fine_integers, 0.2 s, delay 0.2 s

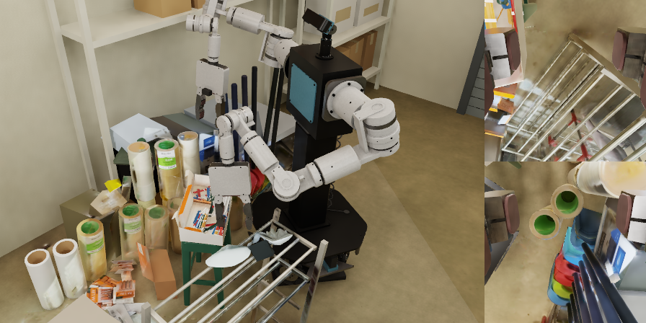R 377 -329 717, 10 0 -99, 52 -85 5, 101. L 429 171 503, -3 14 -99, -88 46 10, 102. Camera 882 1464 1756, -29 -77 -56, -94 35 0
37738,-32880,71652,29900,8498,1491,10100,42877,17099,50331,-15995,26420,2160,10157

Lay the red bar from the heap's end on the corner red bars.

37754,-32914,71641,29891,8517,1490,10080,42605,17597,50349,-16082,26575,2106,10159
